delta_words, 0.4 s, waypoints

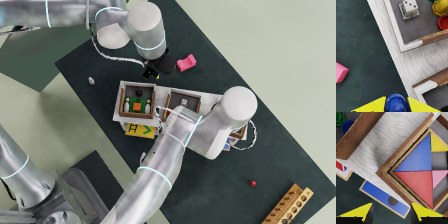R 196 1297 314, -3 100 9, 91 -1 41, 35. L -39 1283 540, 9 99 -6, -54 0 -84, 16. Camera 1533, 0 96 29, 100 0 0

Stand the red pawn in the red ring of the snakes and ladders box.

R right 109 down 71 near 113 ccw 26 tipleft 1 open 1 L right 113 down 1 near 136 ccw 17 close 16
